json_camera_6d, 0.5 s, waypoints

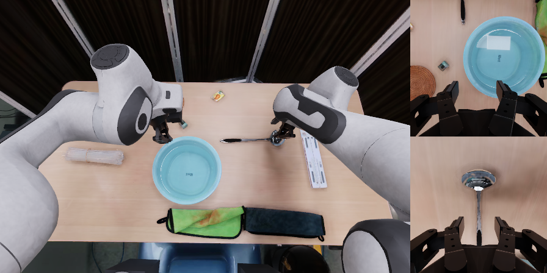R 266 -31 848, -25 36 90, 3 93 -37, 45. L -112 -23 692, 16 36 92, 2 93 -37, 55. Camera 906, 0 -36 -93
{"right": {"position": [0.266, -0.031, 0.848], "rotation": [0.969, 0.067, 0.239, 0.026, 0.930, -0.366], "gripper": 0.045}, "left": {"position": [-0.112, -0.023, 0.692], "rotation": [0.987, -0.080, -0.141, 0.023, 0.930, -0.366], "gripper": 0.055}}

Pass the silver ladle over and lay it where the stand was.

{"right": {"position": [0.265, -0.033, 0.845], "rotation": [0.967, 0.066, 0.248, 0.029, 0.931, -0.363], "gripper": 0.045}, "left": {"position": [-0.112, -0.023, 0.692], "rotation": [0.987, -0.081, -0.139, 0.024, 0.930, -0.366], "gripper": 0.055}}
